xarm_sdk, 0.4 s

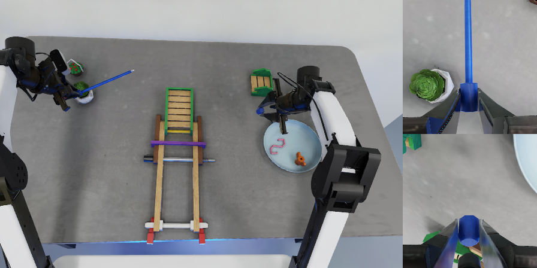R 504 -257 92, 30 48 -82, -89 -16 -42, 20. L 514 317 139, 36 -39 -85, -84 -53 -12, 18. Camera 3 -1 842, 48 -7 -88, -1 -100 8
right.set_servo_cartesian([504.5, -256.6, 92.3, -152.8, 22.3, -68.9])
right.set_gripper_position(196)
left.set_servo_cartesian([514.2, 316.5, 139.2, -172.1, -31.1, -62.0])
left.set_gripper_position(176)

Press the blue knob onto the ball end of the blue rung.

right.set_servo_cartesian([507.7, -236.6, 89.8, -145.6, 16.6, -48.6])
right.set_gripper_position(0)
left.set_servo_cartesian([510.5, 294.6, 101.6, -171.1, -31.3, -81.7])
left.set_gripper_position(0)
